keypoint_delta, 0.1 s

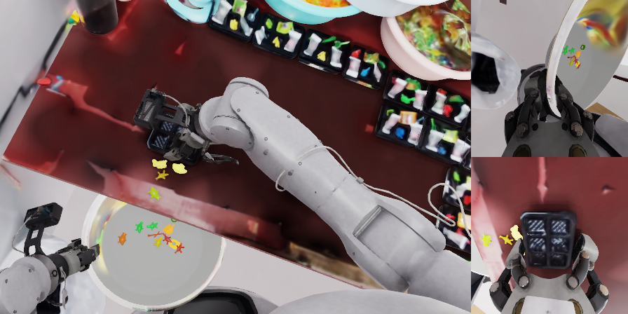R 44 840 308, -39 91 13, 31 -1 95, 99. L -114 933 72, 43 83 36, 84 -52 18, 7. Camera 854, 19 93 30, 98 -20 0

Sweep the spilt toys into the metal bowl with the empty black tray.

R488503456501499503497500495 L500500500494504499506497502
